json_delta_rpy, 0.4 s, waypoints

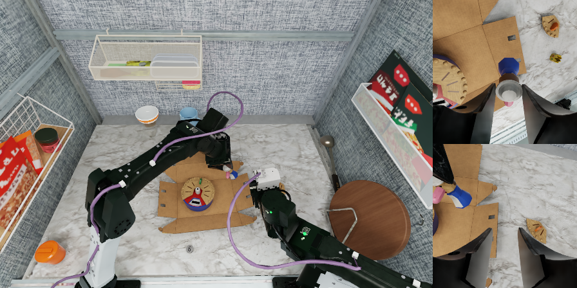R 275 -176 196, 97 6 -22, 11 -98 19, 32. L 356 -69 185, 34 -46 -82, -15 -89 43, 33. Camera -76 -17 806, 65 -2 -76, -2 -100 1

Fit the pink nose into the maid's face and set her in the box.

{"right": {"position": {"x": -8.2, "y": -45.7, "z": -14.2}, "rotation": {"roll": -0.8, "pitch": 17.8, "yaw": 6.1}, "grip": 0.37}, "left": {"position": {"x": -19.2, "y": -0.3, "z": -34.6}, "rotation": {"roll": 9.7, "pitch": -1.7, "yaw": -14.2}, "grip": 0.00}}
